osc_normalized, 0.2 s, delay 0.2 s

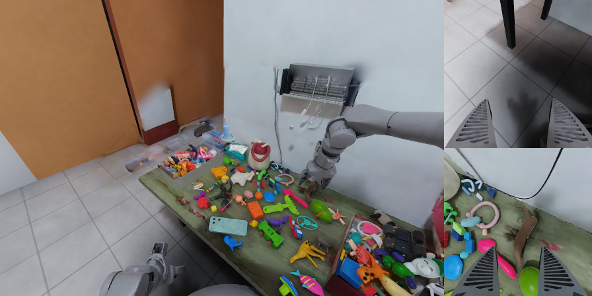R 638 -380 84, 27 -9 -96, -26 -97 2, 88. L 403 249 -169, 48 0 -88, 0 -100 0, 119. Base. Camera 40 24 670, 84 0 -54, 0 -100 0

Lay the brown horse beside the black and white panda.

[0.020, -0.001, -0.121, 0.003, -0.004, -0.001, -0.49, 0.000, 0.000, 0.000, 0.000, 0.000, 0.000, -0.98, 0.000, 0.000, 0.000]
